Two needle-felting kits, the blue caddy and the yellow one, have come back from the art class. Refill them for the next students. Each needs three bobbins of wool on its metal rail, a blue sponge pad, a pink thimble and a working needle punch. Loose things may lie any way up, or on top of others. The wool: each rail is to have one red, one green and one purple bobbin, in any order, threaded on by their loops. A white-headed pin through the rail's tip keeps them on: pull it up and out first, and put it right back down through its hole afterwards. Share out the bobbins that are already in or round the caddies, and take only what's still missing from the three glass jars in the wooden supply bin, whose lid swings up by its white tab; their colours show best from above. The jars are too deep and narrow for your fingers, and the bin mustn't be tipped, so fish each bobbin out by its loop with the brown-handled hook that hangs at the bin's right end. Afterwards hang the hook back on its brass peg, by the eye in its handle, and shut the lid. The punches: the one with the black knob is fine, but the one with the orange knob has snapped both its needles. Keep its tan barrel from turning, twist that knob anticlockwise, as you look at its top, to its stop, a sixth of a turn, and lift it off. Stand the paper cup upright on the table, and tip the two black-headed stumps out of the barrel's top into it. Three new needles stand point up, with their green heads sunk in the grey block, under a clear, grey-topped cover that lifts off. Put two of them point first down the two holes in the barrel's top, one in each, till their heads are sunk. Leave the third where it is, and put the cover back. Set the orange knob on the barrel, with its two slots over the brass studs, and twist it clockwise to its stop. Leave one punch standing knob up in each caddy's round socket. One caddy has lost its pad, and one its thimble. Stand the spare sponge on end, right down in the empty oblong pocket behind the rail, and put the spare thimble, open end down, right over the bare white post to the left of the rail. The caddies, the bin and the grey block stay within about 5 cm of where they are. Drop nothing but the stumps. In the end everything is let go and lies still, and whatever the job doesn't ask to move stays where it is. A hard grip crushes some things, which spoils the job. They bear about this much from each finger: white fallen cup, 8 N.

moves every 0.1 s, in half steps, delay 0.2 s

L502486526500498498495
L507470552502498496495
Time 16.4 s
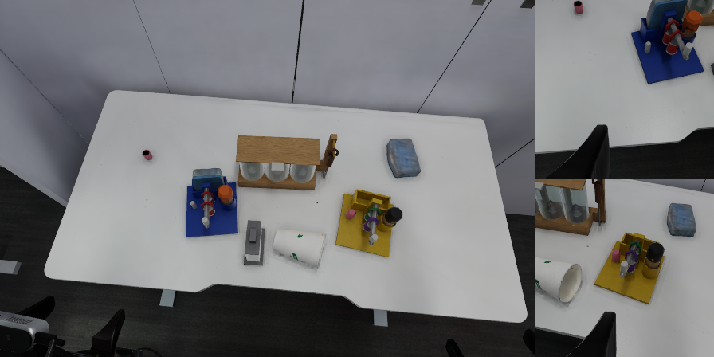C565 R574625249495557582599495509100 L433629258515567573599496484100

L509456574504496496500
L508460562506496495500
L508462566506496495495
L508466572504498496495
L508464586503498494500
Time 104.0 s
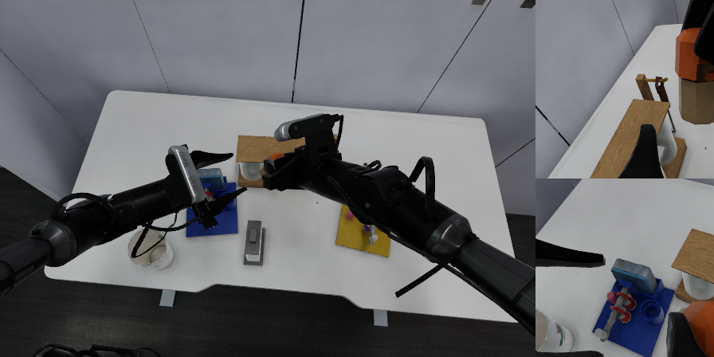C565 R502632320447565554584530545035 L485633314584529547538531413056

R503484508
R503484508
R503484508
R503484506
R503484506
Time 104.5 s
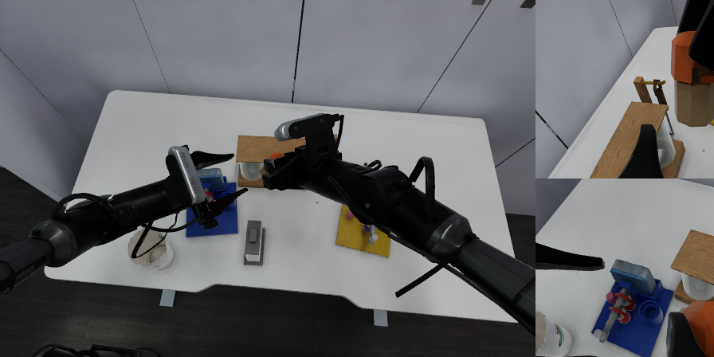C565 R502632320448565555584530545035 L485633314584528546538531413056

R503484508
R503486508
R503486506
R503486506
R503486508
R503486506
R503486506
R503486508 L516512503494502499500
R503486508 L535522505488504497500
R503486506 L547524514489504495500
R503486506 L546518522494502497500
R503486508 L532510523
R503486506 L526506522
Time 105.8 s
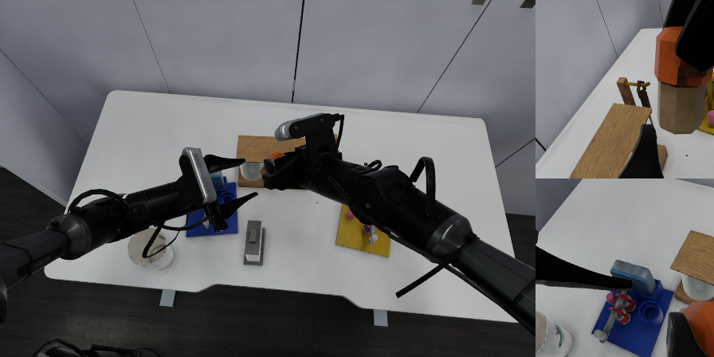C565 R502632320448565555584530545035 L490636313586529542536523410056

R503486506 L522506522
R503486506 L520506522
R503486506 L518506520
R503486508 L514504517
R503486506 L514504517
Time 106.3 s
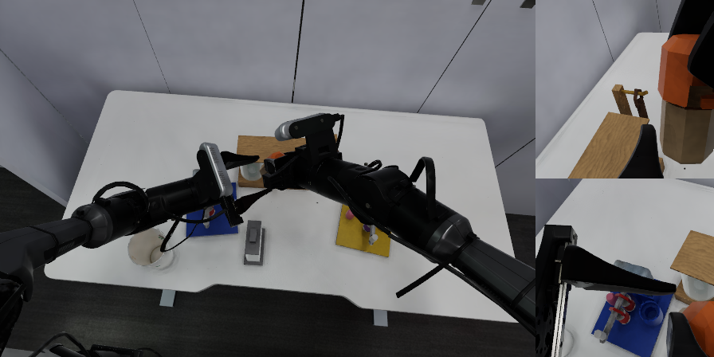C565 R502632320448565555584530545035 L496638316587529541536521409056

R503486506 L514504517
R503486506 L514504517
R503486506 L509502515
R503486506 L505500514
R503488506 L503500510
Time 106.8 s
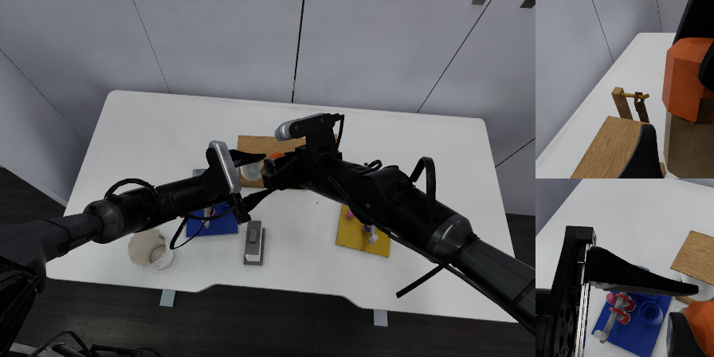C565 R502631320448565555584530545035 L499639317587529541536521409056

R503492506 L501500510
R502496504 L501500510
R502498504 L499500510
R500498504 L499498508
R500498504 L499498508
L499498510
L499498508
L499498508
L499498508
L499498508
L499498508
L501498508
